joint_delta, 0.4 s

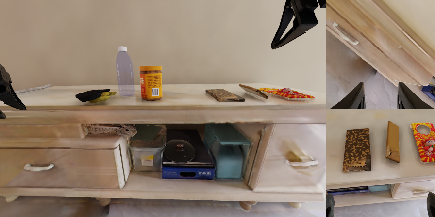R joints -12 57 60 -38 -6 -4, 314 -267 151, 82 -6 -57, -8 -100 -1, 97. L joints 30 71 50 -31 10 -18, 302 357 22, 60 15 -78, 59 -75 31, 35. Camera 54 -6 105, 95 3 -32, 3 -100 -2

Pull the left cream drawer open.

R479485542433484479501 L539570407673523381499
